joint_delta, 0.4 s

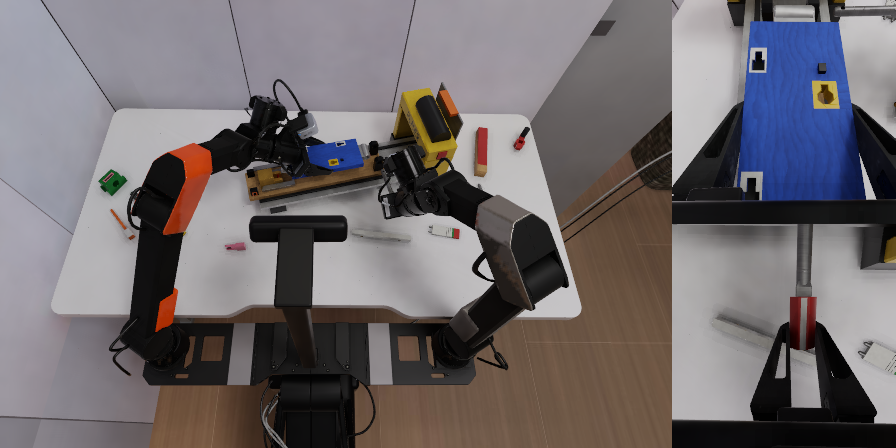R joints 30 90 -61 32 -7 13, 283 -195 99, 44 12 -89, 25 -97 -1, 18. L joints -32 124 -93 7 -37 27, 399 -32 117, 18 -83 -52, -97 -23 3, 76. Camera -178 -37 896, 46 -2 -89, -1 -100 2

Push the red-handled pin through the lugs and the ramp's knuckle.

R497524468506498498482 L500500500500500500485
